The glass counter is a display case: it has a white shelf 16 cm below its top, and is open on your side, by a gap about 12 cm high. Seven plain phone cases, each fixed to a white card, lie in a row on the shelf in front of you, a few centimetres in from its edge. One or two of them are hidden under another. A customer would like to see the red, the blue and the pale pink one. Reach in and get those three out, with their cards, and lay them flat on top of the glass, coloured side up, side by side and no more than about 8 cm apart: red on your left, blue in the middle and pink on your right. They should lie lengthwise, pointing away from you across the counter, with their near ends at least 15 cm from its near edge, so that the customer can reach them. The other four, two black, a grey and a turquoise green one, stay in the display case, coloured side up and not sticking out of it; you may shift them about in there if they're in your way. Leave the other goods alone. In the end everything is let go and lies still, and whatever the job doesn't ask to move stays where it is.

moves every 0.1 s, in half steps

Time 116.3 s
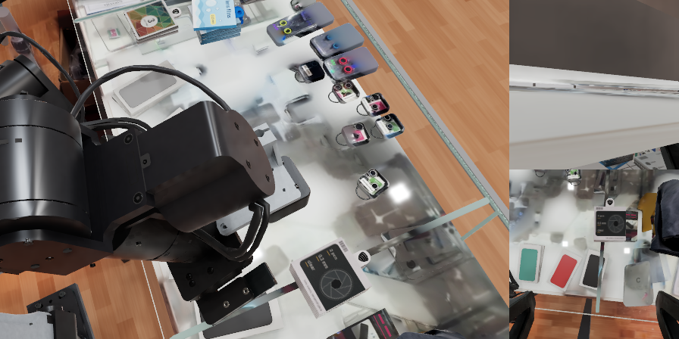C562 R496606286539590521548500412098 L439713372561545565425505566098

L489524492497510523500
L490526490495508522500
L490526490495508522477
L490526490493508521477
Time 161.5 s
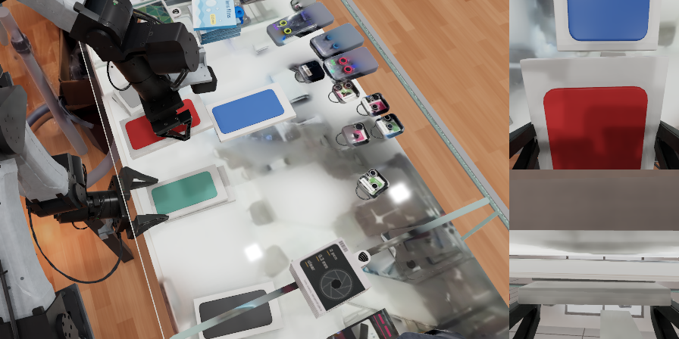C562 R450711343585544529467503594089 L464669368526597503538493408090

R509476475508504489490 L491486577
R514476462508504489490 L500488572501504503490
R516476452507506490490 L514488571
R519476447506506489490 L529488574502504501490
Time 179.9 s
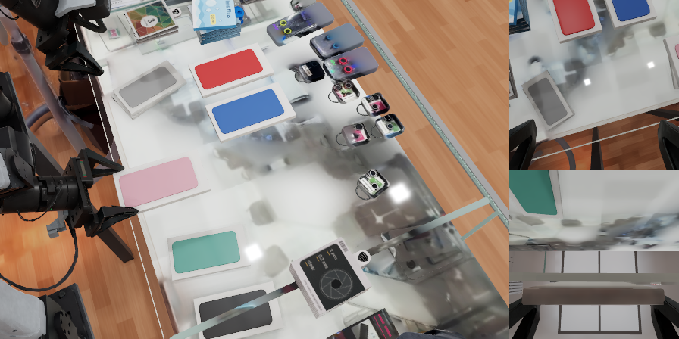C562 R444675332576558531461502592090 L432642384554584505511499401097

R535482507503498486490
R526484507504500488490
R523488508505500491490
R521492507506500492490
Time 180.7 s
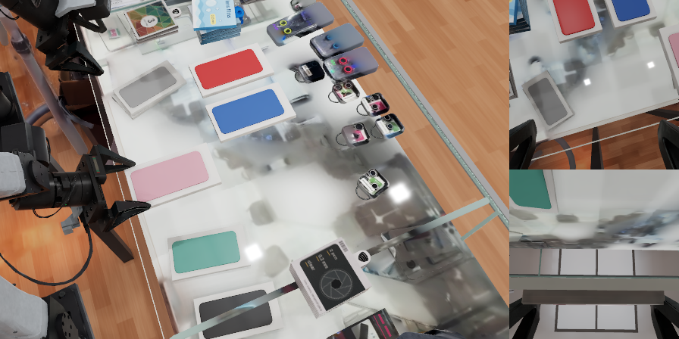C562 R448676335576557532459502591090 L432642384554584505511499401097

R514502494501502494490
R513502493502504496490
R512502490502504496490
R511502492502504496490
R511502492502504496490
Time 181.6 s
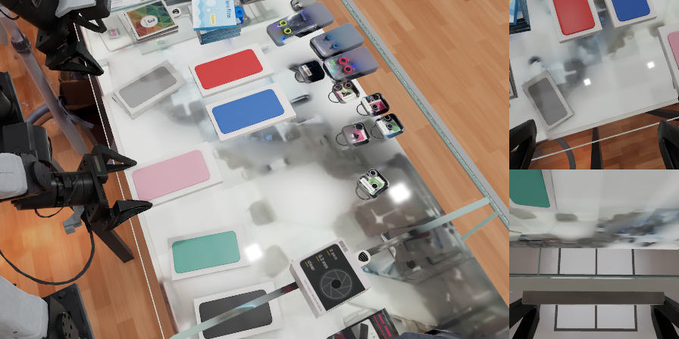C562 R449676335576556533459502591090 L432642384554584505511499401097

R498500499500500500510
R513480500503504486507 L517510484496498503500
R529452502511508467500 L537520470494496506500
R533444502514508462500 L549530456493492510500
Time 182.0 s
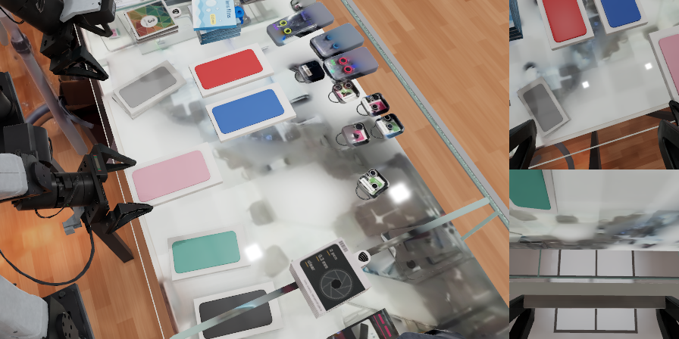C562 R449676335576556532460502591098 L436643380555584503509499400097

R536436501514510457500 L550538452491484513500
R535434498514510457500 L550538452492480514500
R530442500513510464500 L536520471494480508500
R518450500511506472500 L534522470494480506500
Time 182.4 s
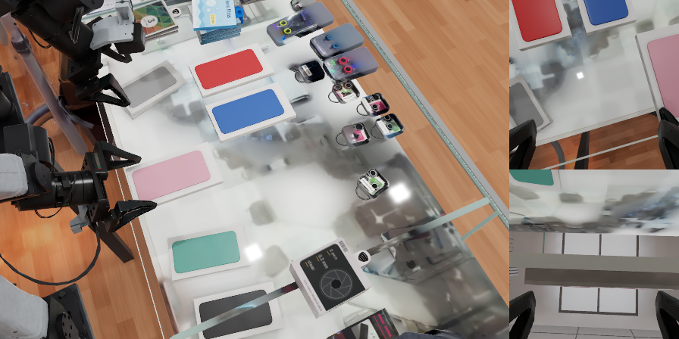C562 R452671335583547532462504592098 L444649372548588503513496401097

R508456502510504478500 L539526462495480504500
R501456503509504482500 L548534448496480507500
R501458507511504483500 L531528467496482507500
R489454517518502487500 L533528468497480505500
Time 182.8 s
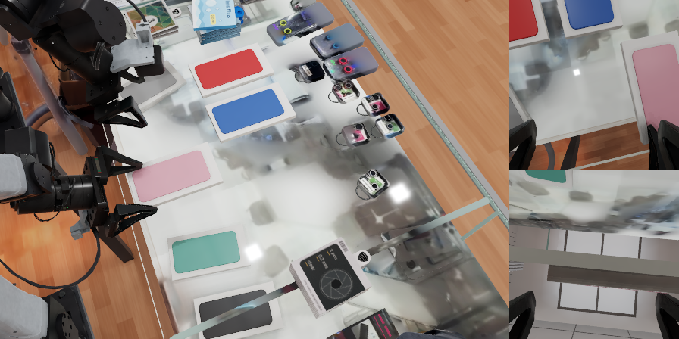C562 R452671332584546529462511592098 L451653364545589504518495402097

R480450521519502490500 L540530460497480505500
R475450521520500492500 L547538446497480505500
R480454525524502493500 L530532466497482505500
R470460518523502499500 L530532466498482504500
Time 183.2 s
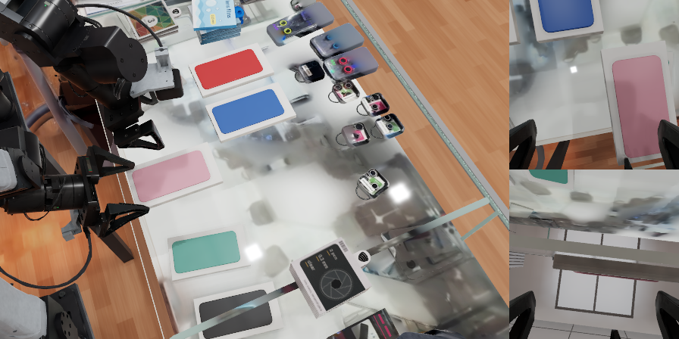C562 R449670331584547528462513591098 L457658355543590505523494403097

R459464512521502502500 L534532462498482504500
R452470513521500507500 L536538454498482504500
R457472518526502507500 L526536464500484504500
R459478512523502508500 L524530472501484503500
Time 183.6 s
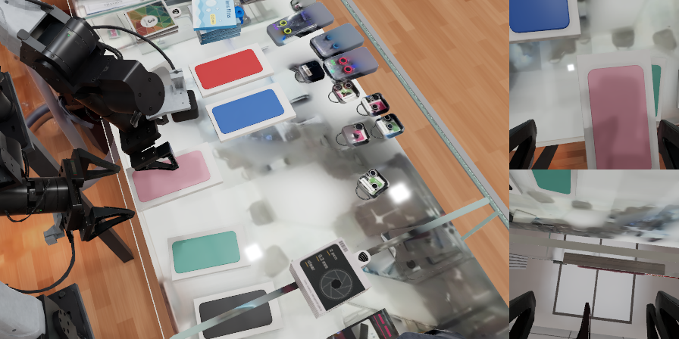C562 R443669329581551528460512591098 L463662347541591506528494404097

R463480510523502508500 L521526477499486502500
R465484511521502507500 L517524482499488502500
R470482514520502506500 L512522486501488503500
R473480517520502504500 L511520488501490503500
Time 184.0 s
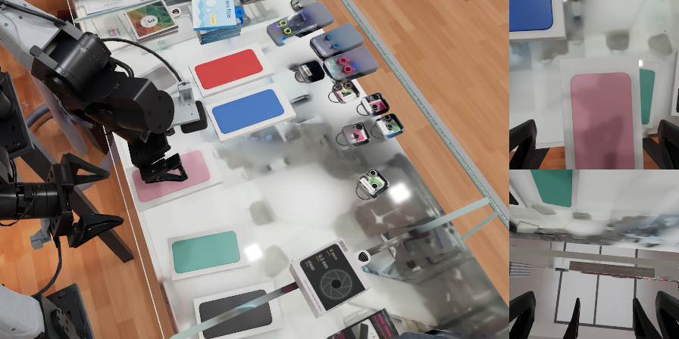C562 R439670326579555528461510591098 L466664343541591507532493406097

R477480517519502503500 L509520491502492501500
R477480517518500500500 L506522492503492504500
R477480517518500500500 L506520492503492504500
R477482517518500500500 L506520492503494504500
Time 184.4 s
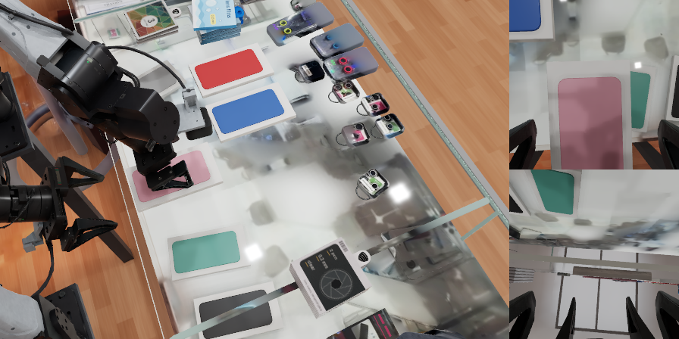C562 R436671325577558527461508592098 L468665341541591507534492406097

R482480522518500500500 L501520498503494504500
R487478525517498498500 L499518502503494504500
R491476525516498495500 L498516504503496504500
R491474525516498495500 L498514504
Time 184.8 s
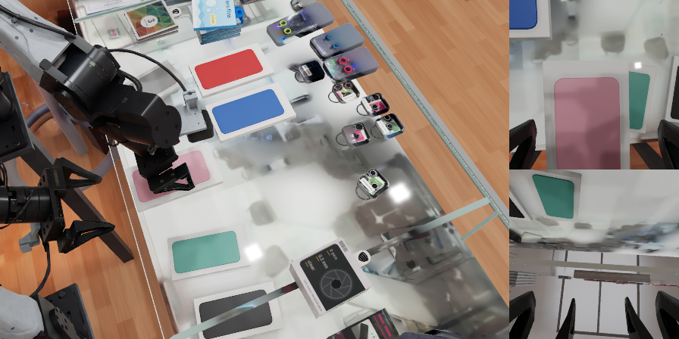C562 R435672324576559527462507592098 L468666340541591507535492407097

R492474528517498493500 L498514504
R492474528517498493500 L498514504
R495476522515498492500 L498510504
R501482514511498492500 L498506504
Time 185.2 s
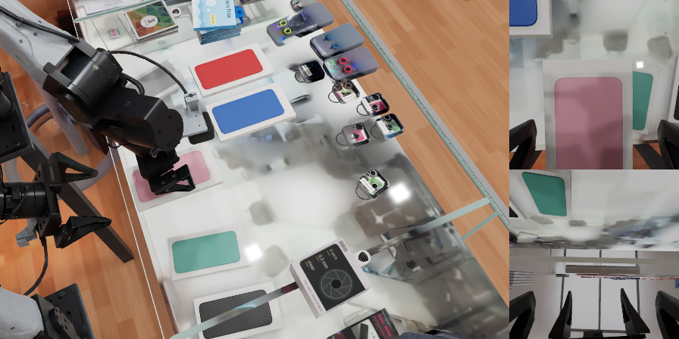C562 R434670327576557530462503592098 L468668341540591508536493407097

R502488508506498494500
R503492506
R500496504
hold
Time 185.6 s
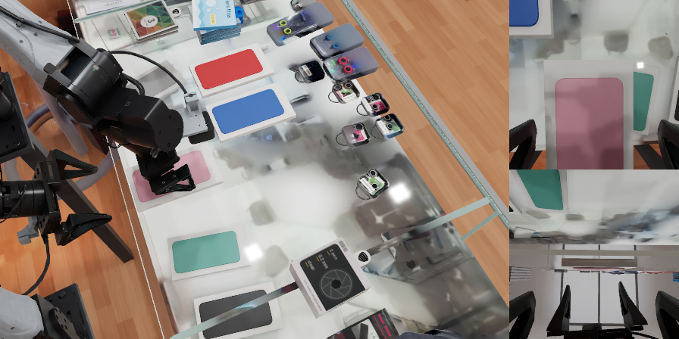C562 R434669328577555531461502592098 L468668341540591509536493407097

hold
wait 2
L496516503503500504500
L494530503505500507500
L491536504506500510500
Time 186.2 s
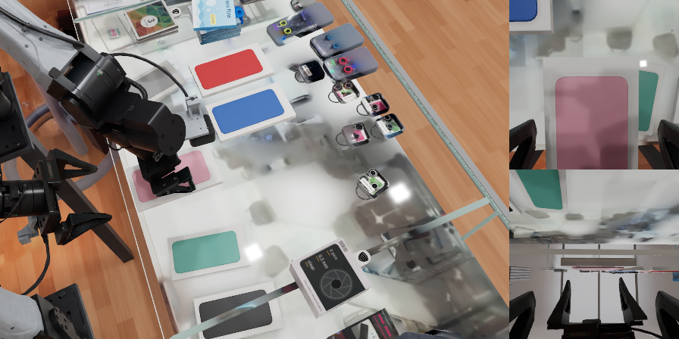C562 R434668328577555532461502592098 L467670341537592510536496407098

L492532502504500509500
L495524502503500506500
L497514501
L497512501
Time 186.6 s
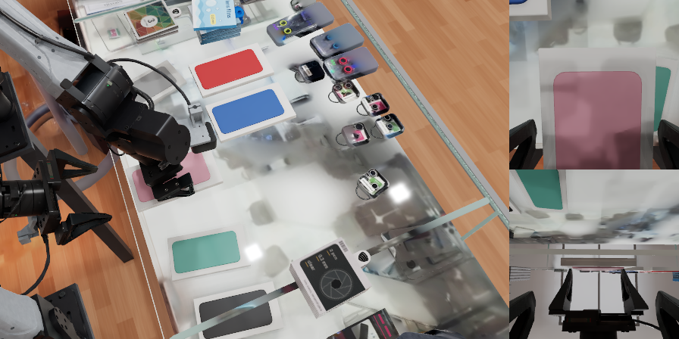C562 R434668328578555532461502592098 L466674342534593512536499407098

L497512501501500503500
L495516502503500504500
L495520502502500505500
L496514500
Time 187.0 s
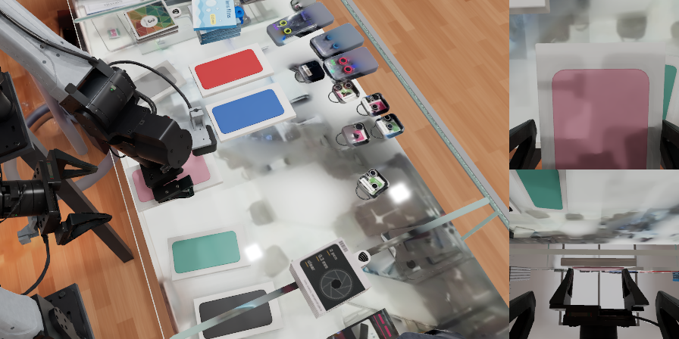C562 R434668328578555532461502592098 L466676342532594513536501407098

L497508501
L498504499
L498504499
L498504499
L498504499
L498504499
L498504499
L498504499
L497504501501500503478
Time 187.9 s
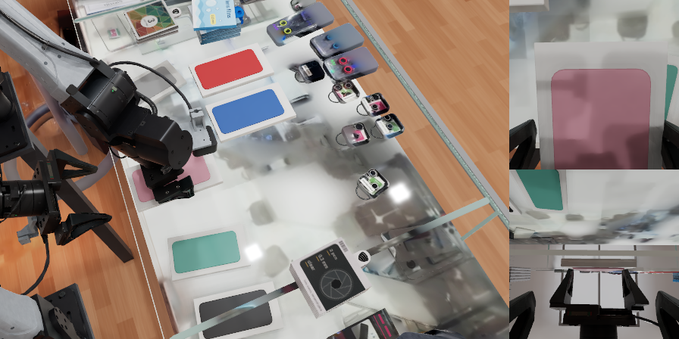C562 R434669328577555531461502592098 L466677342532594513536501407094

L497504501501500503478
L497504501501500503487
L497504501502500501487
L497504501502500501487
L497504501
L497504501
L497504501
L497504501
L497504501
L497504501
L497504501
L497504501
L505466498496500491490
L513430493492502482490
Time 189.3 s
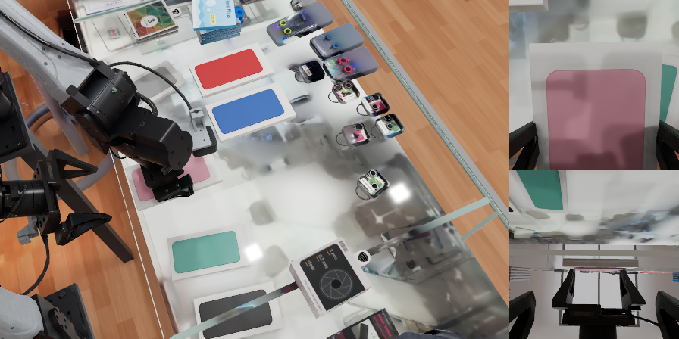C562 R434669328577555531461502592098 L466677342532594513537501407090

L513430493492502482490
L513434493492502482490
L531446489495500488490
L547452484498500492490
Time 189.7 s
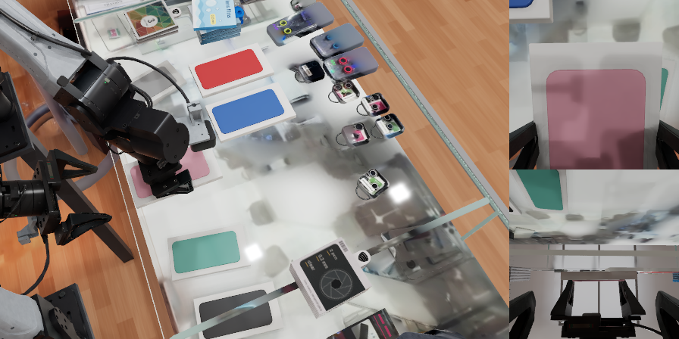C562 R434669328577555531461502592098 L467672341534593512537499407089

L580454486496498491490
L592468497498498492490
L588478509
L591480521
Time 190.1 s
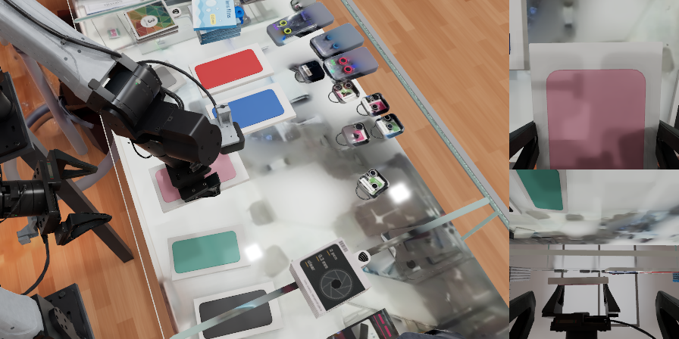C562 R434669328577555531461502592098 L480671339535593513538498408089

L593478525498500495490
L595480526
L568480518497502496490
L567480520497504496490
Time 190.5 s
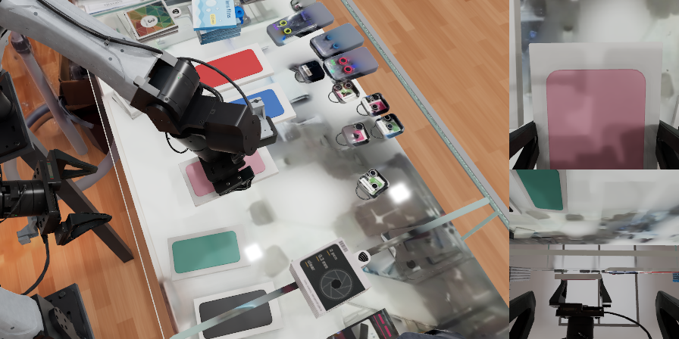C562 R434669328577555531461502592098 L492672343533593514539500408089

L576480523496504495490
L593480529495502493490
L590484535497502494490
L582484530498504495490
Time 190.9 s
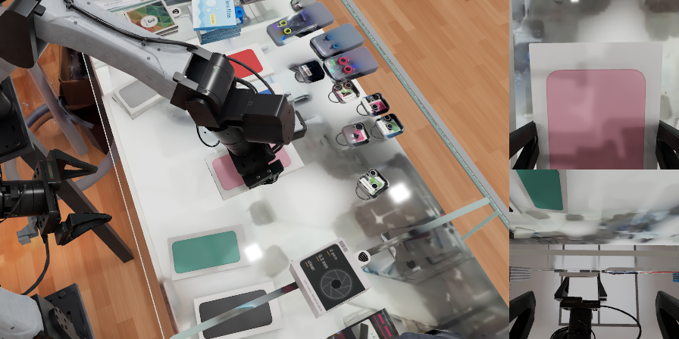C562 R434669328577555531461502592098 L503673346533593514540500408089

L562480519497504494490
L550478517497504494490
L545476517497504494490
L534484516496502495490
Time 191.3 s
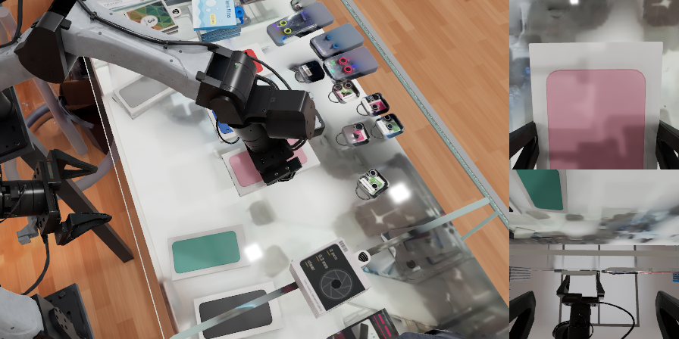C562 R434669328577555531461502592098 L510674348533593514539500408089

L522494514496502498490
L510498510
L510496507
L510490507497502496490
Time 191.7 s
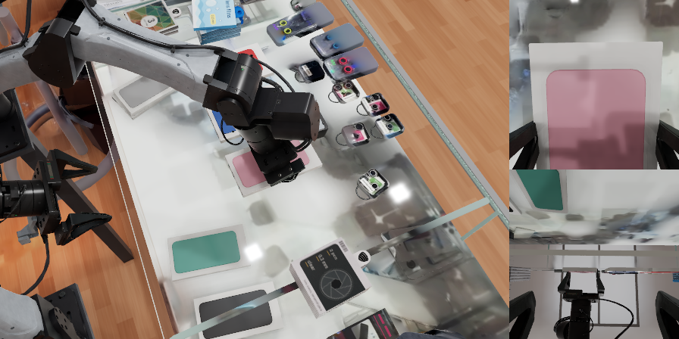C562 R434669328577555531461502592098 L512677349532594514539501408089

L507496508
L502502508499502502490
L502506510
L504504509
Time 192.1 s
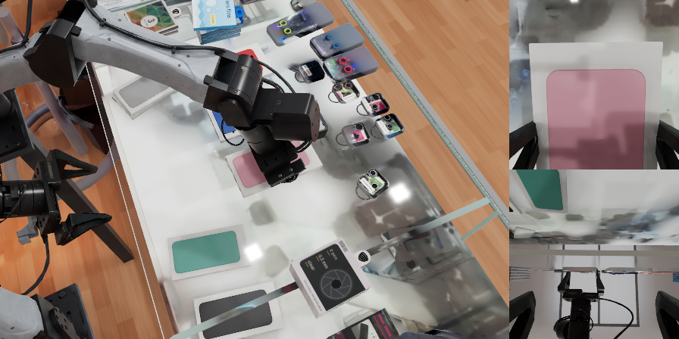C562 R434669328577555531461502592098 L512677349532594514539501408089

L503504511
L503502511
L503502511
L502502508
L503504511
L502504508
L502502508
L501502507
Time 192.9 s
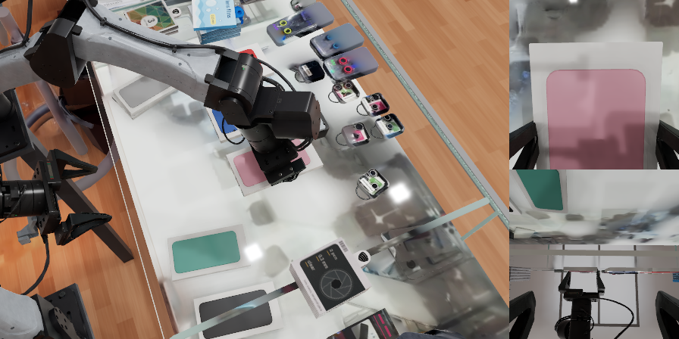C562 R434669328577555531461502592098 L512677349532594514538501408089

L500502504
L500502504
L499502502500500500514
L498500499500500500510
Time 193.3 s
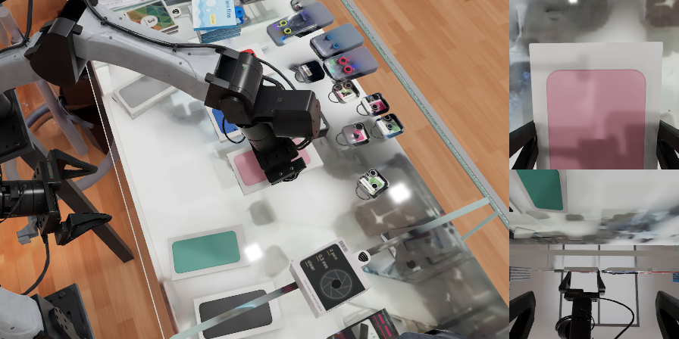C562 R434669328577555531461502592098 L513677350532594514538500408094

L503462495498500492508
L507422490497500485500
L507398490497500480500
L510374490494500477500
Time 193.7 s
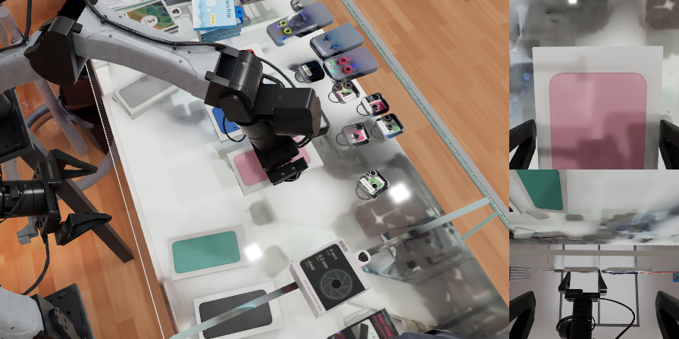C562 R434669328577555531461502592098 L513675350533593513538499408097

L496374491495500479500
L482386491497500485500
L457404491498500495500
L447418490500500500500
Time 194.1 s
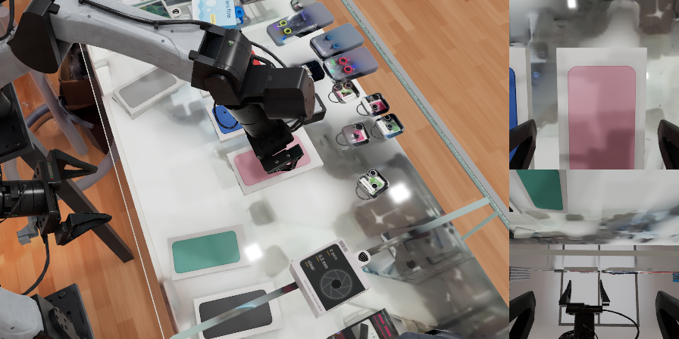C562 R434669328577555531461502592098 L509667351534593513538499408097

L455424487
L465424486498500495500
L466424482498500492500
L467428480498500492500
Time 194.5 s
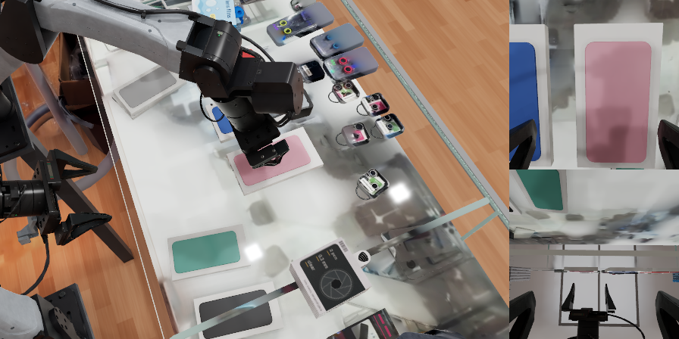C562 R434669328577555531461502592098 L504665352529595514538502408097

L472430480498500492500
L476430481498498492500
L477434483498498492500
L478436482498500490500
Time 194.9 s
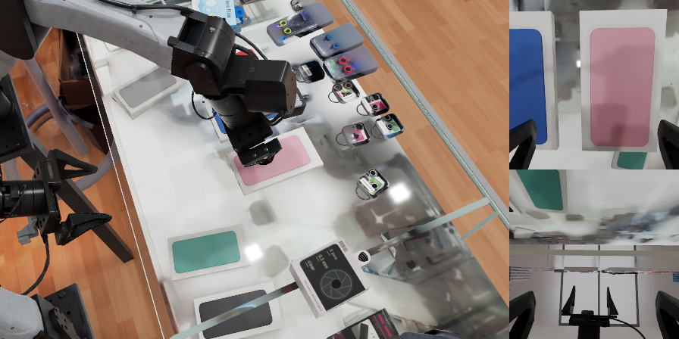C562 R434669328577555531461502592098 L500663352527595514539503408097

L477436483498500490500
L480434482498500490500
L486436484497500489500
L491440484498500487500
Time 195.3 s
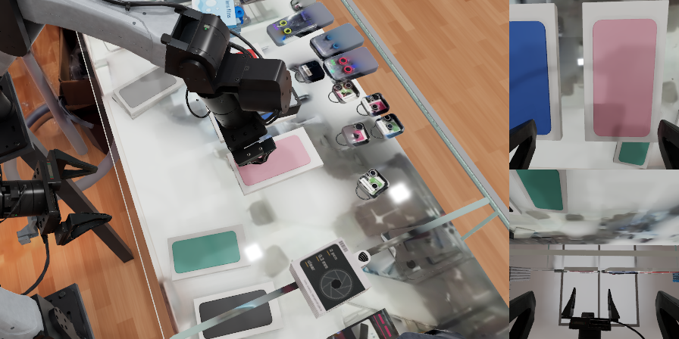C562 R434669328577555531461502592098 L498662352526595514538504408097

L492442485498498487500
L495442484498498487500
L497442485498500487500
L497440485498500487500
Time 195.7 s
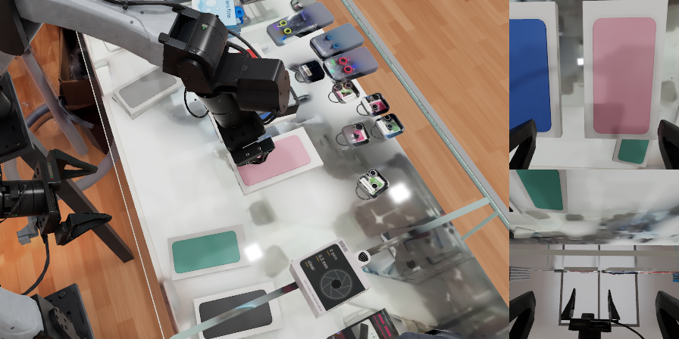C562 R434669328577555531461502592098 L497662351526595514539503408097

L498446487498500487500
L498462495500498491500
L498486499
L499502502
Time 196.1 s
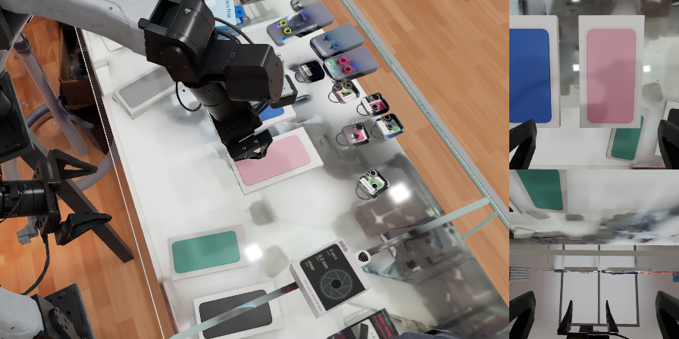C562 R434669328577555531461502592098 L497654349532594513539500408097

L498508504
L499508502
L499508502
L500504500
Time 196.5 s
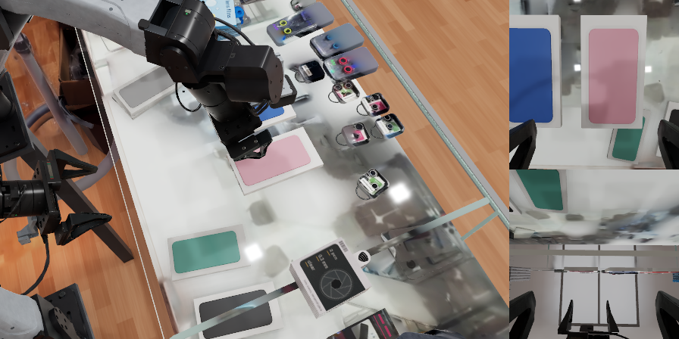C562 R434669328577555531461502592098 L497654350532594514539501408097

L500506500
L500504500
L500504500
L500506500
L500504500
L500506500
L500504500
L500504500
L500504500
L500504500
L500504500
L500504500
L500504500
L500504500
L500504500
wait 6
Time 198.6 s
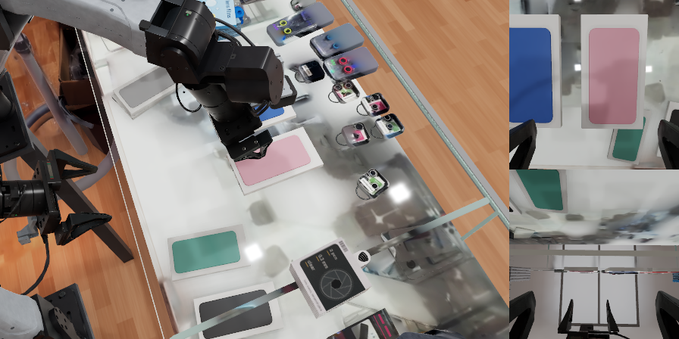C562 R434669328577555531461502592098 L497654350531594514539501408097

done
